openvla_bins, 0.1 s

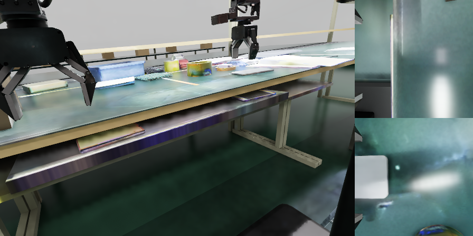R 253 -225 738, 8 93 36, -34 -31 89, 93. L -195 -9 307, 9 93 35, 86 -25 44, 90. Camera 126, -9 -93 -35

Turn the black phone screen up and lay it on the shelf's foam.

128 133 128 127 128 128 225 128 128 128 128 128 128 215
